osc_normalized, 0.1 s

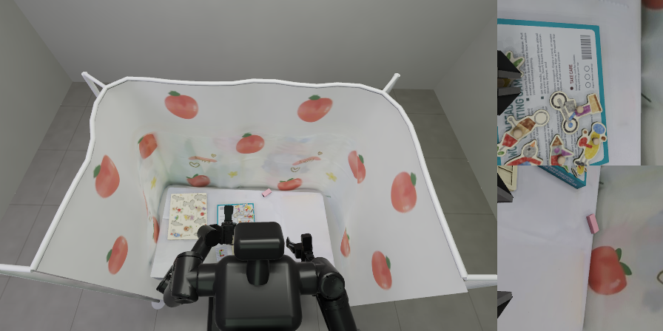R 251 -229 146, 80 12 -59, 14 -99 -1, 86. L 342 119 74, 48 -2 -88, -5 -100 0, 9. Camera -112 40 1499, 51 -2 -86, -1 -100 1

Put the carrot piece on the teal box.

[0.000, 0.000, 0.000, 0.000, 0.000, 0.000, -0.61, -0.002, 0.003, -0.002, 0.000, 0.000, 0.000, 0.91]
